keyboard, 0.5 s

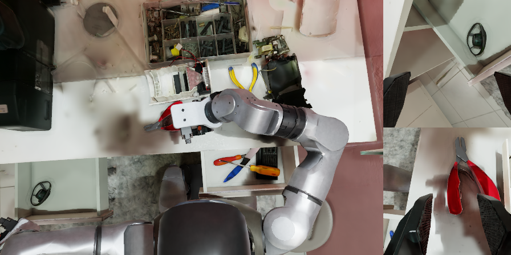R -51 631 79, -64 76 -11, -18 -1 98, 41. L -483 655 -162, -41 78 48, 52 63 -57, 81. Camera 703, -5 99 11, 100 5 0

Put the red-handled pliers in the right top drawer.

R> a17 f38 s3 k1 l4
